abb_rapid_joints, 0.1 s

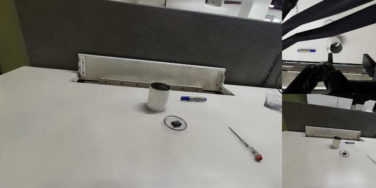R joints 3 -28 -2 -133 5 111 -5, 426 33 506, 10 11 -99, -10 99 10, 55. Camera 100 223 311, 89 -8 -45, -4 -99 11
MoveAbsJ [2.7,-28.5,-1.6,-133.3,5.3,110.7,-5.1], vmax, fine, tool0;
g_MoveTo 55.3;

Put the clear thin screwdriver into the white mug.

MoveAbsJ [0.7,-27.4,-3.7,-143.5,2.9,121.0,-8.8], vmax, fine, tool0;
g_MoveTo 51.7;
